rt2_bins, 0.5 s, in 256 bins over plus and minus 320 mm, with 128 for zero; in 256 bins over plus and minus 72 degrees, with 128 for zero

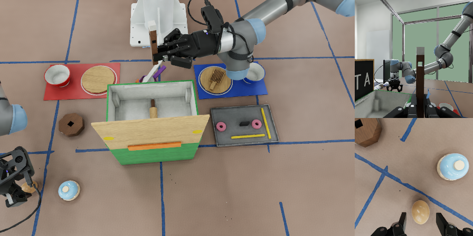R 716 -437 48, 0 0 -100, 88 48 0, 62. L 413 -6 298, 25 -97 0, -97 -25 0, 16. Camera 844 2 810, -41 7 -91, 6 100 4

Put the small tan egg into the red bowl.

0 128 128 126 128 128 128 192 128 128 128 128 128 128 255
